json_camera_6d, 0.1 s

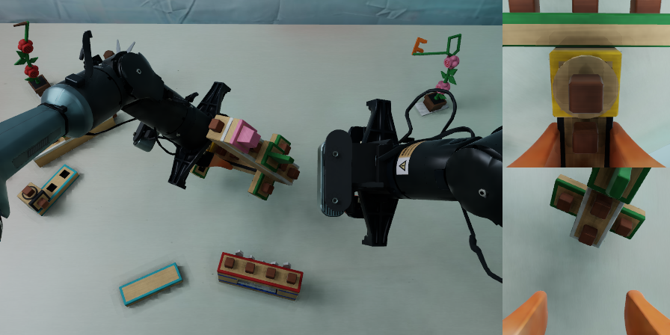R 115 8 550, -38 3 93, 5 -100 6, 53. L -37 -23 677, 54 36 76, 40 -90 15, 31. Camera 706, 2 -48 -88
{"right": {"position": [0.115, 0.008, 0.550], "rotation": [-0.926, -0.068, -0.372, 0.050, -0.997, 0.058], "gripper": 0.053}, "left": {"position": [-0.037, -0.023, 0.677], "rotation": [-0.738, -0.222, 0.637, 0.399, -0.905, 0.147], "gripper": 0.031}}

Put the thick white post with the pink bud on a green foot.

{"right": {"position": [0.134, 0.032, 0.561], "rotation": [-0.946, -0.035, -0.322, 0.016, -0.998, 0.061], "gripper": 0.054}, "left": {"position": [-0.038, -0.001, 0.687], "rotation": [-0.750, -0.319, 0.579, 0.512, -0.835, 0.202], "gripper": 0.000}}
